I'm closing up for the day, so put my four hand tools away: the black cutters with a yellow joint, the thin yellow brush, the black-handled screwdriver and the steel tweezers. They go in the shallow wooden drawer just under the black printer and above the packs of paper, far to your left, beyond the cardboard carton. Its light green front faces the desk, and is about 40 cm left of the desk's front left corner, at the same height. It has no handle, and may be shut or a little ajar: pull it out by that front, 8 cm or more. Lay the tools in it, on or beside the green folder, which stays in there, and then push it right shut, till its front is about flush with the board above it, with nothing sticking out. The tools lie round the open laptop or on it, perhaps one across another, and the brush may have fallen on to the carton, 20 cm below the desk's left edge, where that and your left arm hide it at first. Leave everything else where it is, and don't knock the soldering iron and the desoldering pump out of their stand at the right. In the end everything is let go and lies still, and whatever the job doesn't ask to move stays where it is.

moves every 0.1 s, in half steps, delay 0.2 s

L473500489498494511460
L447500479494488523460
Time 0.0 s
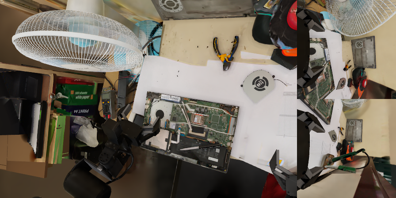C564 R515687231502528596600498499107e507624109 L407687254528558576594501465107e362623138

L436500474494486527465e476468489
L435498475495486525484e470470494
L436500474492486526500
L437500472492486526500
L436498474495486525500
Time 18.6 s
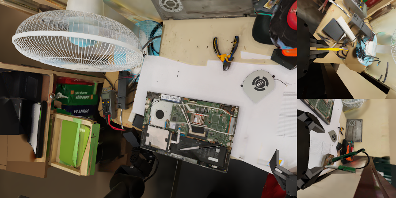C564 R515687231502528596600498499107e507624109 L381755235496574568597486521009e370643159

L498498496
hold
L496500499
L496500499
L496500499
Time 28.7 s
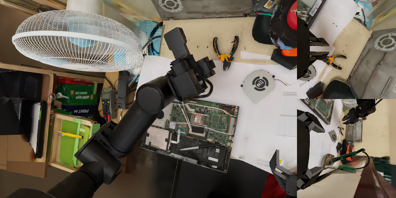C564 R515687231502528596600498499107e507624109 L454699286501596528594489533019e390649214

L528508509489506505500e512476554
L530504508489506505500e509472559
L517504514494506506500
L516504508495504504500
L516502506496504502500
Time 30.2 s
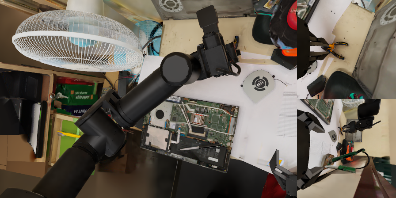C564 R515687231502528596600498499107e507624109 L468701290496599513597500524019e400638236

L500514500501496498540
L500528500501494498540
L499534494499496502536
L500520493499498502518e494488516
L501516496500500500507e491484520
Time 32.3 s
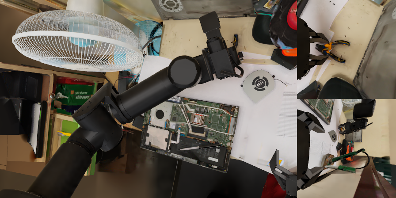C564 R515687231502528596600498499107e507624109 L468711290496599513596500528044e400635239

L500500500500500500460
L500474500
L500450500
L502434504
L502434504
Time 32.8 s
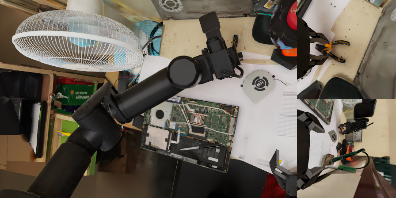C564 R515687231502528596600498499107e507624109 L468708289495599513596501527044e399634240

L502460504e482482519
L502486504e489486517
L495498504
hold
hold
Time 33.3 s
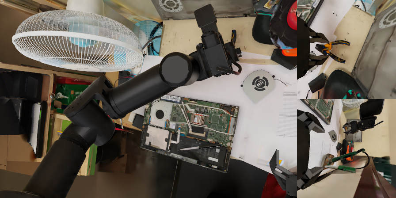C564 R515687231502528596600498499107e507624109 L468699290496599513596500528044e394632242

hold
L472494491509494497490
L444490479518488491490
L440496471516488491490
L444494469516488491490
L442488471518488491490e419504467
L436490469518488491490e419498467
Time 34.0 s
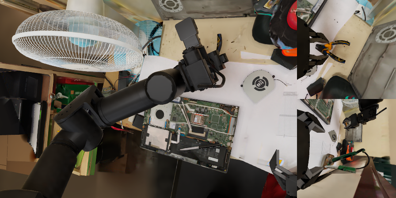C564 R515687231502528596600498499107e507624109 L458697287499597524594492534044e382635237

L437490468519488493490
L437492465517486492490
L440496464516488491490
L437496465514488493490
L435494464514486493490
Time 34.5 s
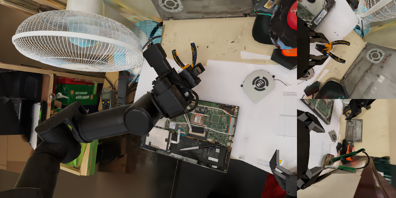C564 R515687231502528596600498499107e507624109 L442693281502591542587478543044e363636227

L437494465514486493490
L437496465512486493490
L435496464512486493490
L437496465512486493490
L436496462511486495490
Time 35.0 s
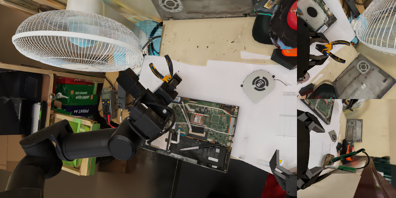C564 R515687231502528596600498499107e507624109 L426690274502584555579465550044e349633215

L435496464511486495490
L438498463509486494490
L436498462506486494490e465476452
L435498461506486494490e466474453
L434496465508484496490
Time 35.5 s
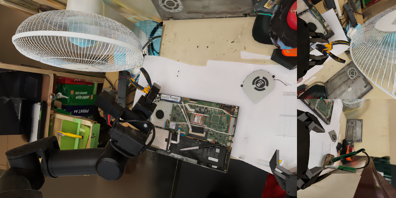C564 R515687231502528596600498499107e507624109 L410688266499577563570455556044e339627205

L437498465506486494490
L437496465504486493490
L436498462502486497490
L437500460501484496490
L436500459501484496490
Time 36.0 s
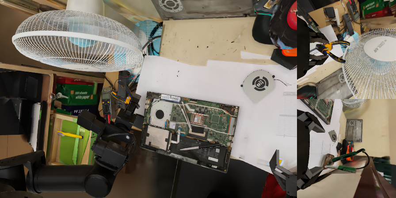C564 R515687231502528596600498499107e507624109 L394687259494573568559448561044e331620198

L439502459498486496490
L440502460496486495490
L439502459496484495490e478460483
L440502460495486497490e480458484
L439502459493486496490
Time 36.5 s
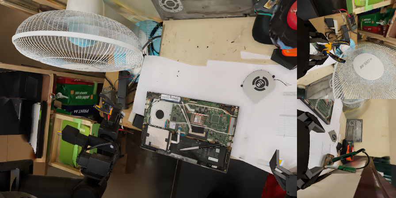C564 R515687231502528596600498499107e507624109 L378687250488573567548445569044e326611195

L437500460492484494490
L442500461491484496490
L445498463489486495490
L444500462486486493490
L447498464487484501490e497440565
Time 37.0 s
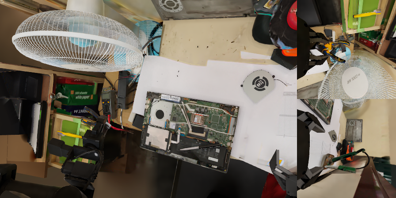C564 R515687231502528596600498499107e507624109 L362688239483579559535449578044e322599197

L462496470492488502490e501460549
L478490483496492502490e502472530
L489490495e500484514
L499494504
hold
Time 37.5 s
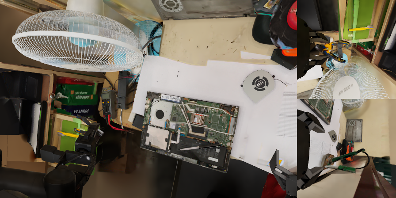C564 R515687231502528596600498499107e507624109 L354689233478582552529454584044e321591205

hold
hold
L481504482491496506490
L481504482491494506490
L493502493
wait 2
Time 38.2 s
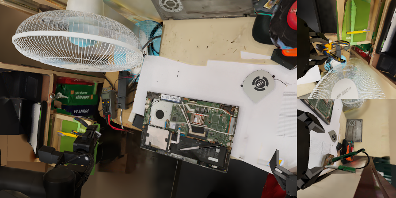C564 R515687231502528596600498499107e507624109 L352689232474583549528458586044e321590205

hold
Le499500497
hold
hold
hold
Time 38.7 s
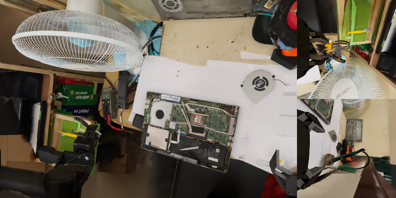C564 R515687231502528596600498499107e507624109 L352689232474583549528458586044e321590205

hold
L500502500e500500500
L503504502e501504496
L509508504499500497490e498506492
L515510503499502494490e499508487
L516512501500502493490e498508482
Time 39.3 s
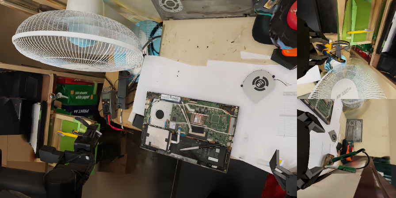C564 R515687231502528596600498499107e507624109 L353689232475584549527458587044e321591204

L513510499e498510474
L507510493497500498490e497510469
L503508492e497504472
L498500496e496498471
L492496494499504502490e497492469
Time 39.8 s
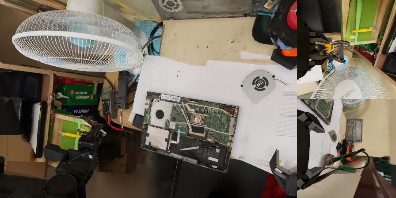C564 R515687231502528596600498499107e507624109 L356692233479585548526458587044e320593199

L487494491497504505490e496488471
L481492489497504508490e496490473
L484490492498504506490e497490479
L486492493498504506490e498490484
L491494496e498494492
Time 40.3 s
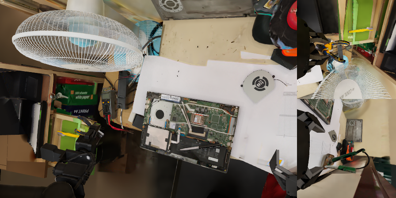C564 R515687231502528596600498499107e507624109 L354690232477585548530460586044e319591192

L497498498e499500497
hold
hold
hold
hold
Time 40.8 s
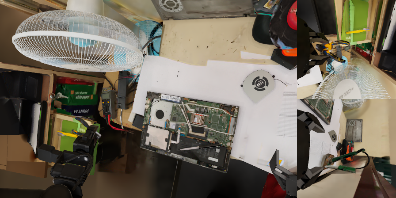C564 R515687231502528596600498499107e507624109 L352689231476585547532461586044e319588189

L478502485493494496490
L455506470486486493490
L431502459482480495490
L429500462483482496490
L434500465484482494490
L434500465484482494490
L436500466484482494490
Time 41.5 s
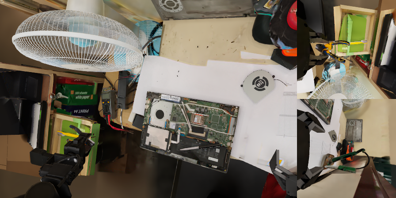C564 R515687231502528596600498499107e507624109 L342691222478592532519472594044e321577171

L436502466484482494490
L434502465484484494490
L434502465484484494490
L434504465484482494490
L436508466483482493490
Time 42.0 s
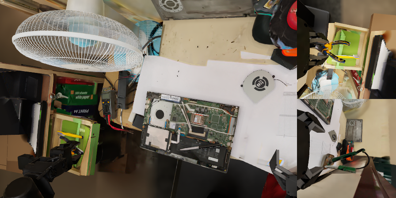C564 R515687231502528596600498499107e507624109 L328692212481597514502486599044e325569161

L459504482489490498490
L468514490496494499490
L475526488495494497490e498524496
L471528485492494497490e499528494
L483518493
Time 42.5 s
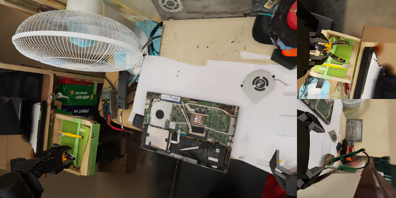C564 R515687231502528596600498499107e507624109 L317695206485599502491496600044e325568159

L491516499
L496520499
L496520499
L496516499498498499490e503522492
L497514498e503522488
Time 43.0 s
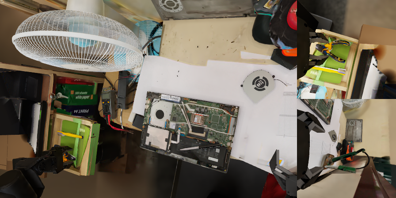C564 R515687231502528596600498499107e507624109 L313700204486599500490499599044e325573159

L496514499
L496514499
L496514499
L498508499
Le503508492
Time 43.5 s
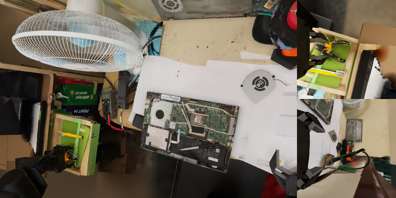C564 R515687231502528596600498499107e507624109 L312703204486599499489500599044e325577159

Le503506492
hold
hold
hold
L500500500500498500514
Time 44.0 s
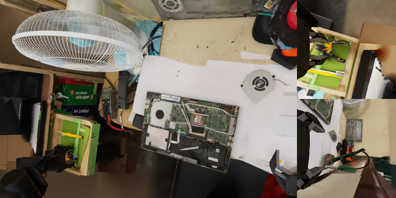C564 R515687231502528596600498499107e507624109 L312704204486599499489500599044e325578158

L500500500500498500512
L500500500500500500511
hold
hold
hold
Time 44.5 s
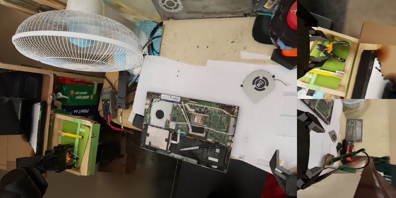C564 R515687231502528596600498499107e507624109 L312704204486599499488499599054e325577158

hold
L503472499
L504442501
L520438513
L539448521501502498500
L559474527
L563492528501502498500
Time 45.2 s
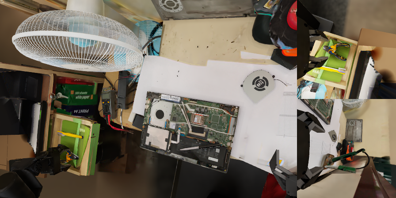C564 R515687231502528596600498499107e507624109 L315695204486599498488500599055e327573155

L575504529501504496500
L575506529501504496500
L575506529
L575506529501504496500
L578506528499504494500
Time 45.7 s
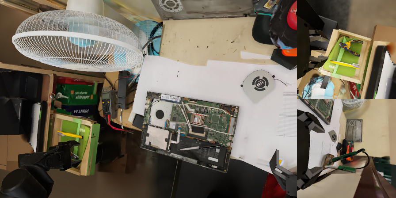C564 R515687231502528596600498499107e507624109 L332694211488599498489501599055e325577159

L573506528
L575506529501504496500e488544547
L575506529502506494500e490544551
L575506529502506494500
L575504529501506496500
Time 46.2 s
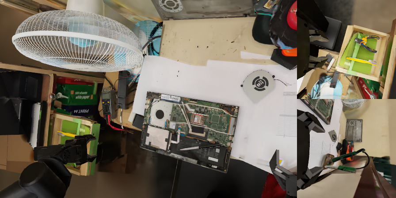C564 R515687231502528596600498499107e507624109 L348695216490599498491502600055e322585170

L575504529502506494500
L575504531502506494500
L573502532502508494500
L572500536504510493500e513550549
L572500536505512489500e515550524
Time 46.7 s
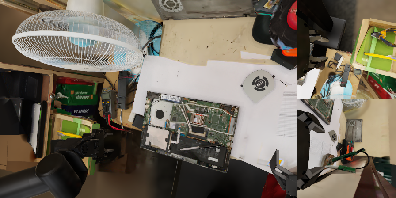C564 R515687231502528596600498499107e507624109 L366697222494600498495502600055e320595187

L574502533506514487500
L568498539509524487500
L568496536509530487500
L563496532507534493500
L566498527507538497500
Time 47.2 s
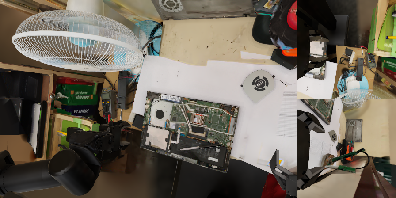C564 R515687231502528596600498499107e507624109 L384697231504600503511497599055e324605196

L570500525506540502500
L568500524505540503500
L568502524504540505500
L567502526506538506500
L568500524507538507500
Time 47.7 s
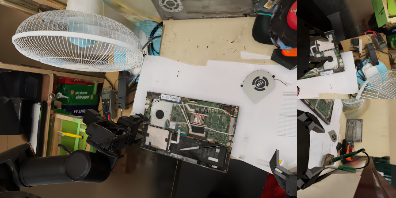C564 R515687231502528596600498499107e507624109 L400696237505600505544493589055e330616201

L566500523506538509500
L566500523504538508500
L567500526504538508500
L538500518504522505500
L535500516504518505500e526508540
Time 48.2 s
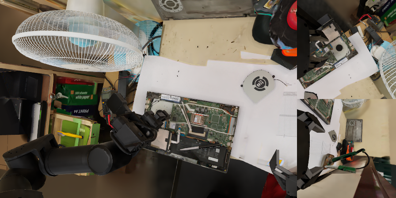C564 R515687231502528596600498499107e507624109 L417696241500600508573494568055e340628208

L537500513503522507500e530508545
L542498516504524505500
L522500510502514504500
L517500507502512504500e516488544
L519500508502512504500
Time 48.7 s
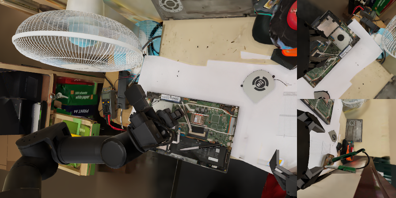C564 R515687231502528596600498499107e507624109 L426697244498599511585496553055e348632217

L521498512502512504500
L517498507501510503500e515490534
L513498506502508504500
L513500506501508503500
L513500506501508503500
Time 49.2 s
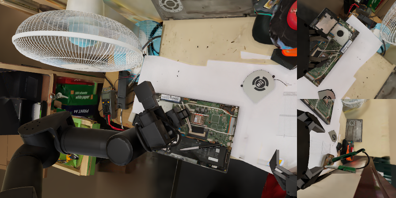C564 R515687231502528596600498499107e507624109 L431697245496599512589499545055e352630225

L512500508502508501500
L508500506
L502500504
Le503494509
Le503494509
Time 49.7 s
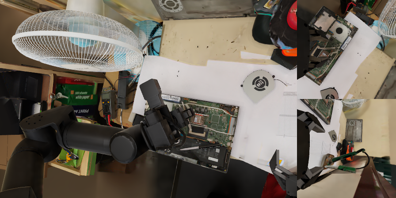C564 R515687231502528596600498499107e507624109 L433697246495599513592500540055e354629230

hold
hold
hold
L498516499496502499470
L497528498492504497470
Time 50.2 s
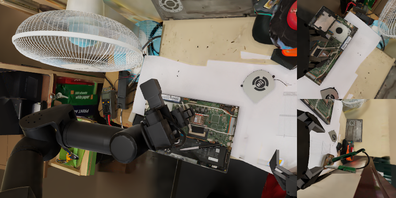C564 R515687231502528596600498499107e507624109 L433697246495599513592500539055e354628230

L494530501492504497479
L496518502496502499494
L496516502e503488517
L499516502e504486519
L497516501
